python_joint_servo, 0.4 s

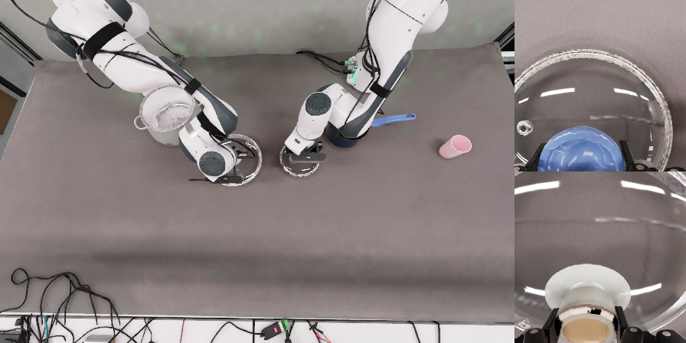R joints 20 40 22 -93 5 108 39, 404 -105 79, -49 1 -87, -1 -100 0, 49. L joints -16 21 -23 -129 15 147 -51, 404 176 54, -2 -1 -100, -1 -100 1, 62. Camera 801 34 935, -35 -4 -94, 0 100 -4
right.servo_j([0.342, 0.699, 0.387, -1.632, 0.079, 1.893, 0.679])
right.gripper.move(0.049)
left.servo_j([-0.276, 0.373, -0.409, -2.257, 0.266, 2.574, -0.881])
left.gripper.move(0.062)

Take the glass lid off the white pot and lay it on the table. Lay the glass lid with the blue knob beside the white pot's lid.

right.servo_j([0.372, 0.755, 0.375, -1.604, 0.058, 1.930, 0.692])
right.gripper.move(0.009)
left.servo_j([-0.313, 0.404, -0.380, -2.238, 0.309, 2.590, -0.931])
left.gripper.move(0.022)
